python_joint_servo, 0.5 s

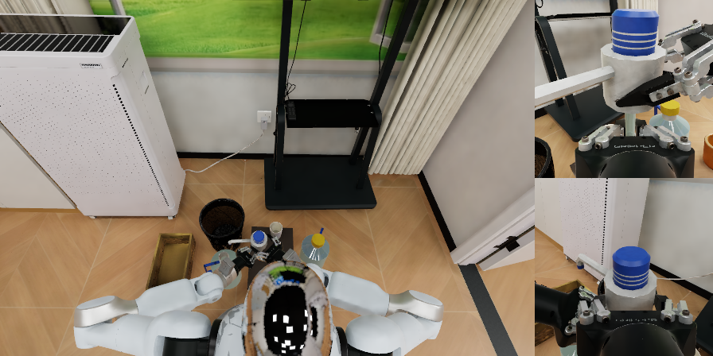R joints -32 43 -46 123 46 -20 26, 429 70 470, 65 66 -39, 74 -66 11, 68. L joints 44 -28 41 -116 -44 -5 -20, 439 58 402, 73 -59 -33, -64 -76 -7, 15. Camera -104 36 1549, 63 0 -78, 4 -100 2
right.servo_j([-0.553, 0.757, -0.799, 2.143, 0.811, -0.341, 0.461])
right.gripper.move(0.068)
left.servo_j([0.768, -0.491, 0.721, -2.025, -0.764, -0.087, -0.341])
left.gripper.move(0.015)

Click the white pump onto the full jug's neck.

right.servo_j([-0.554, 0.754, -0.806, 2.138, 0.817, -0.348, 0.458])
right.gripper.move(0.054)
left.servo_j([0.811, -0.516, 0.696, -2.000, -0.734, -0.102, -0.334])
left.gripper.move(0.000)
